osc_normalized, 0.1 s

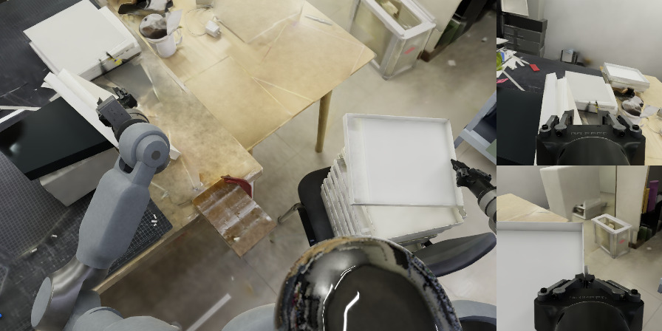R 516 -548 76, 88 5 -48, -3 -99 -15, 2. L 647 393 303, 81 44 -40, 55 -81 22, 39. Camera -25 89 1115, 48 -3 -88, -7 -100 0

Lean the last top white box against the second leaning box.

[0.044, 0.043, 0.045, 0.035, -0.052, -0.037, 1.00, -0.020, -0.039, 0.013, 0.059, -0.022, -0.047, 0.22]
